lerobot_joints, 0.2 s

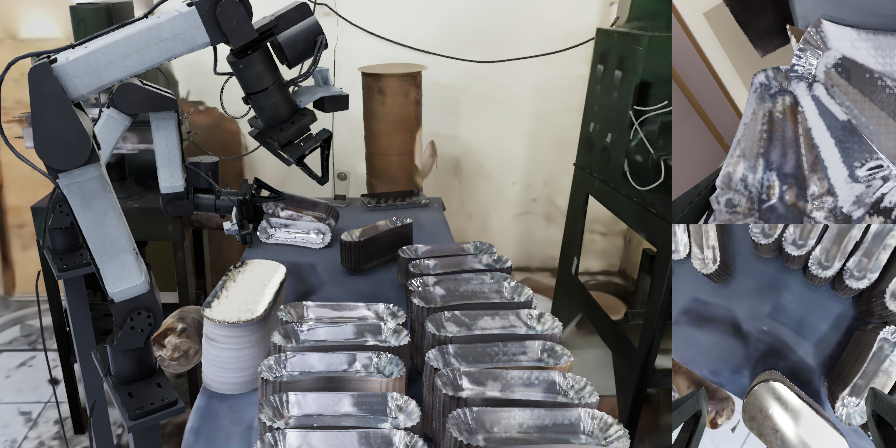R joints -14 78 98 -85 -7 -10, 273 -307 295, 45 2 -89, -2 -100 -3, 98. L joints -14 125 36 86 24 117, 432 83 73, 78 -62 -5, 23 37 -90, 64. Camera -151 -1054 554, 50 78 -38, 84 -54 0
{"right_j1.pos": -13.7, "right_j2.pos": 77.6, "right_j3.pos": 97.7, "right_j4.pos": -84.6, "right_j5.pos": -7.0, "right_j6.pos": -10.4, "right_grip.pos": 100, "left_j1.pos": -13.8, "left_j2.pos": 125.0, "left_j3.pos": 35.8, "left_j4.pos": 85.8, "left_j5.pos": 24.4, "left_j6.pos": 117.3, "left_grip.pos": 65}

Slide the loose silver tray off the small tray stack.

{"right_j1.pos": -13.7, "right_j2.pos": 77.6, "right_j3.pos": 97.7, "right_j4.pos": -84.6, "right_j5.pos": -7.0, "right_j6.pos": -10.4, "right_grip.pos": 100, "left_j1.pos": -10.7, "left_j2.pos": 123.1, "left_j3.pos": 38.1, "left_j4.pos": 78.6, "left_j5.pos": 27.0, "left_j6.pos": 102.9, "left_grip.pos": 58}
